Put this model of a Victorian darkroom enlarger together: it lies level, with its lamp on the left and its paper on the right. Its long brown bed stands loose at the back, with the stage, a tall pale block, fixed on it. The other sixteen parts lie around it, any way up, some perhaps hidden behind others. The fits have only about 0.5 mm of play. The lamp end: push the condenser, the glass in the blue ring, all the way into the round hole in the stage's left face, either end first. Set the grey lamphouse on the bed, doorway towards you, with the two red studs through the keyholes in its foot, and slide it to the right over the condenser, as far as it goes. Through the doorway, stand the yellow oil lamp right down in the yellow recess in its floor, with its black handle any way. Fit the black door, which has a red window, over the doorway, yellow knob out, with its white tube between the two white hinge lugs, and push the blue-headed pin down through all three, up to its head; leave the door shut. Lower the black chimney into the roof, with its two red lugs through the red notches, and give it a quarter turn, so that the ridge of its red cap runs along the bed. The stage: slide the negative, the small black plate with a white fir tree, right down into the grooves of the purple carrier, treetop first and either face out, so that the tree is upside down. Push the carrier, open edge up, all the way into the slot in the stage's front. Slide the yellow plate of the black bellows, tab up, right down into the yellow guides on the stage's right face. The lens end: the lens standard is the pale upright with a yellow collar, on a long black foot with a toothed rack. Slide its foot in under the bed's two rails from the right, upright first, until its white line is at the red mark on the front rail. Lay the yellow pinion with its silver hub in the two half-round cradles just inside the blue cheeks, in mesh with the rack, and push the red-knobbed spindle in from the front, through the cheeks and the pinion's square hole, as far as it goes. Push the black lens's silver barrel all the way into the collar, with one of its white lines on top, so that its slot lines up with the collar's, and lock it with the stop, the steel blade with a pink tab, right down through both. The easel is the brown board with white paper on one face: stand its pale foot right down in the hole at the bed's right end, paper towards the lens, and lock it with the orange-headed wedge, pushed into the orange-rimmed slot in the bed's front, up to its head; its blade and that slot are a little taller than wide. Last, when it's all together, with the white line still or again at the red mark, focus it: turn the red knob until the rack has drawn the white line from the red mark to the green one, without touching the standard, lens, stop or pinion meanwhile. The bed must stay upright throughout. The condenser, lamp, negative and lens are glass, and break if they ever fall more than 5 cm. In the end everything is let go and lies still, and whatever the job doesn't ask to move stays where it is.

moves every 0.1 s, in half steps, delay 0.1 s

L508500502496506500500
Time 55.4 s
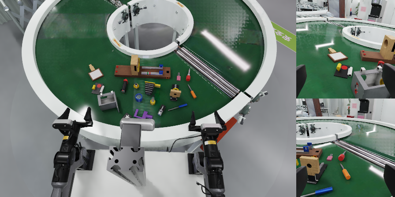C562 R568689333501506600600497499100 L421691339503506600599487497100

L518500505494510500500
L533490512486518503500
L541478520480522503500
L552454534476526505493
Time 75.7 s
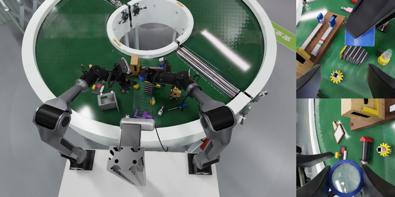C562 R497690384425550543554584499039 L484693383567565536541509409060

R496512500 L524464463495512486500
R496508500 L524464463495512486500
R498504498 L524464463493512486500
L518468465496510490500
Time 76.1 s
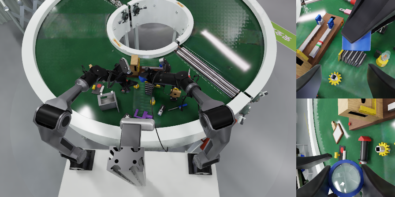C562 R497691384425550543554584497039 L486692382568564535540507409060

L513476473498508492500
L507486484498504496500
L504496492
hold
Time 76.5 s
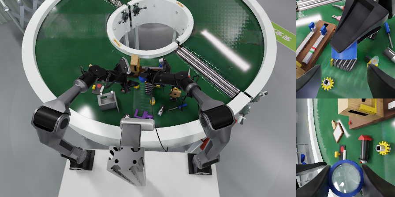C562 R497691384424550542554584497039 L488688379572562532537504407060

hold
hold
hold
L510508508
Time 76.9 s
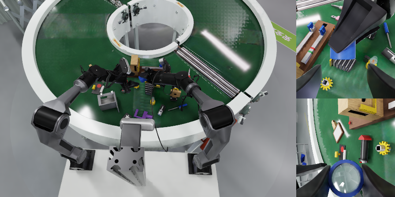C562 R497691384424550542554584497039 L488688378572562531537504407060

L519514515502502502500
L517514515
L515520517
L513520519
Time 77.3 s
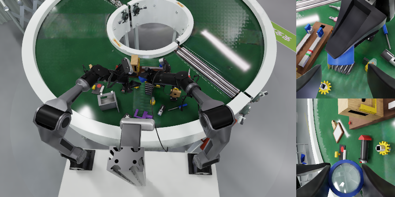C562 R497691384424550542554584497039 L490689379573562530535504407060

L513518519
L513516517
L513514515
L513514515
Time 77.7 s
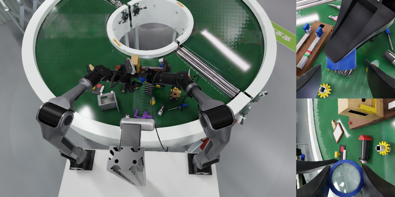C562 R497691384424550542554584497039 L492692380572562530535503407060

L513514515
L507510514
L503506512
L501504512
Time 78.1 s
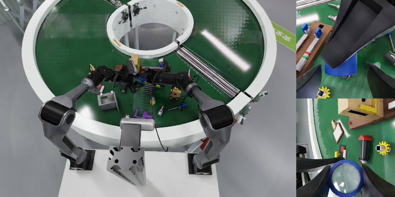C562 R497691384424550542554584497039 L494693381572562530535503407060

L500504510
L500504510
L500502508
L500502504502498500460
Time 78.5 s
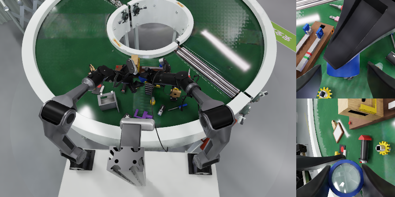C562 R497691384424550542554584497039 L494694382572562531536504407060

L500500502502500500460
L500500500500500500460
L498500500500500500461
L498500500500500500461
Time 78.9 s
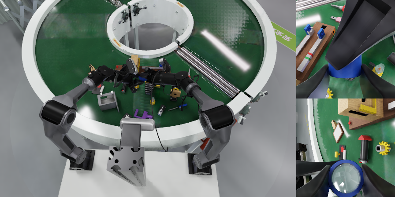C562 R497691384424550542554584497039 L494694382572562531536505407040

L498500500500500500461
L498500500
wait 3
R498500500500500500515
R498500500500500500515
R498500500500500500512
hold
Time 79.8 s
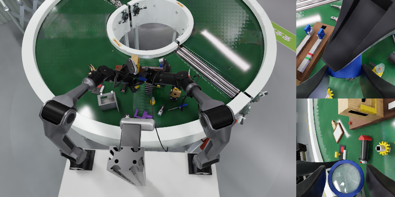C562 R497691384424550542554584497053 L494694382572562531536505407040

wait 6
R514494493
R525488487
R547474474
R562468465
R549478472
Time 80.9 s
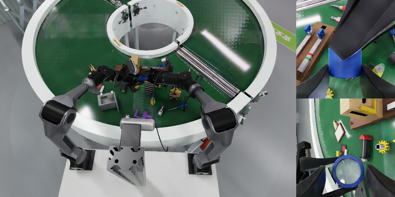C562 R501688382424549543553585497053 L494694382572562531536505407040

R555486471506500490500
R565492469511500481500
R569496473513502479500
R571492473519504477500
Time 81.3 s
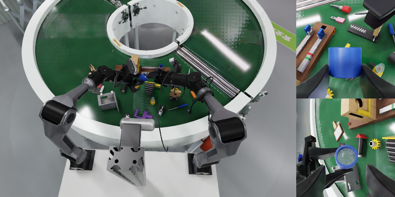C562 R510683377426550545557582501053 L494694382572562531536505407040

R575488470523508473500
R561494477519508477500
R565492481523510473500 L494486506
R573492480527514469500 L487472513502502502490
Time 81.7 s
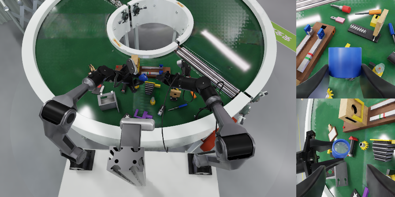C562 R519678371432552552565575510053 L494694382572562531536505407040

R560500491521514475500 L489472513
R560500493521514475500 L473466527510506510490
R564500491523516473500 L456464542515508517490
R560502495519516475500 L458470542515506517490
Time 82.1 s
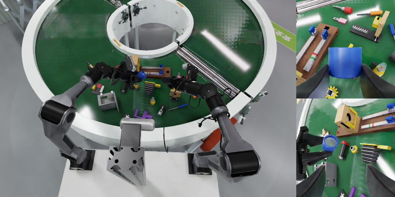C562 R526674366440553560574565517053 L491690385571563531535507406040

R556502497519516475500 L450486548515504519490
R556504499519518473500 L442498553517504523490
R560502499521518473500 L437500559519506527490
R558498501521518473500 L431504563521506529490
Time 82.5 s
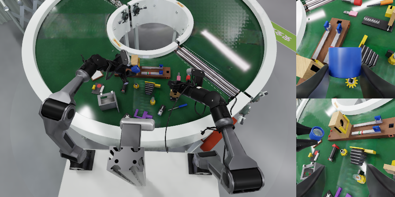C562 R533671361449552568582552522053 L483687392566568534531517406040

R554498503521518473500 L429508563521506529490
R554496505523518473500 L429512563521506529490
R552494508523518473500 L431516563523508529490
R550490508525516473500 L431518563523508529490
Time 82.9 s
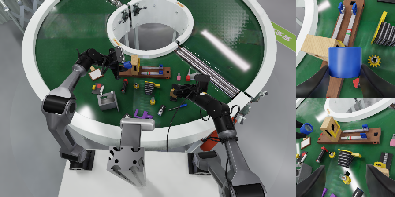C562 R539669356458550576589538524053 L472690401557573537524529407040

R551488510525516473500 L431518563523508529490
R551484512527516471500 L437524565523510531490
R549478512529514469500 L441528567524512535490
R543476514529514473500 L451526562522510531490
